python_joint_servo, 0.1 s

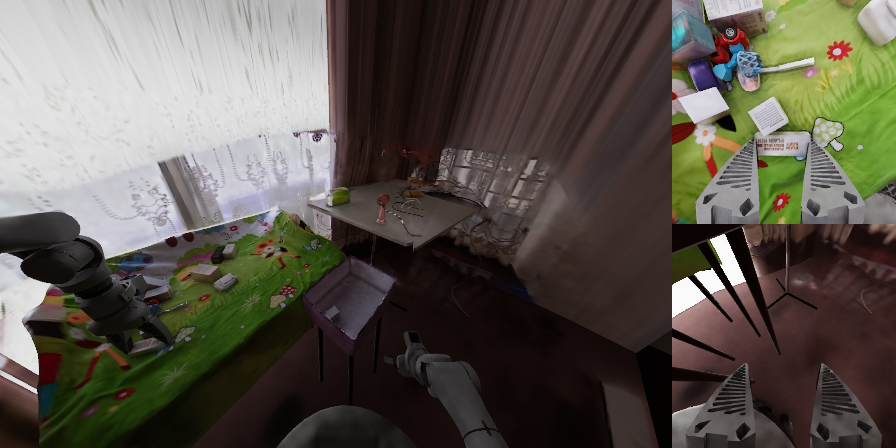R joints -68 1 0 -101 -1 -53 1, 431 -227 -257, 50 1 -87, 0 -100 -1, 119. L joints -91 82 167 -77 -110 66 7, 345 586 17, 0 0 -100, 26 -96 0, 88. Base. Camera 41 25 598, 87 1 -50, 0 -100 -1
right.servo_j([-1.181, 0.011, 0.005, -1.764, -0.009, -0.932, 0.009])
right.gripper.move(0.119)
left.servo_j([-1.591, 1.433, 2.915, -1.342, -1.927, 1.153, 0.119])
left.gripper.move(0.088)
base.move(0.000, 0.000, 0.000)

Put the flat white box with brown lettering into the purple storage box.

left.servo_j([-1.650, 1.447, 2.910, -1.342, -1.926, 1.225, 0.153])
left.gripper.move(0.085)
